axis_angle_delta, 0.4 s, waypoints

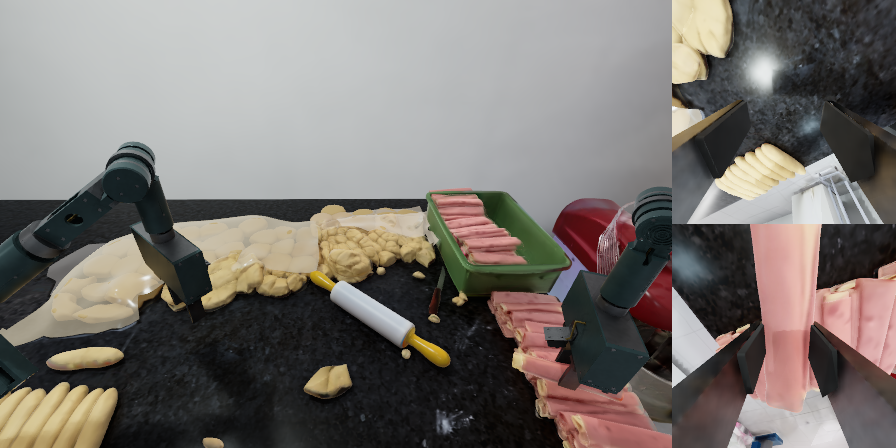R 411 -375 105, 0 0 -100, 93 -36 0, 31. L 503 279 153, 0 1 -100, -64 -77 -1, 56. Base. Camera 100 0 601, 83 1 -55, 2 -100 0

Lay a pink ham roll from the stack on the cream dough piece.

right position: 2.6 6.8 -0.4; rotation: 0.64 0.31 0.70 7.4; gripper: 2.7
left position: 0.0 0.0 0.0
base: 0.0 0.0 -0.2
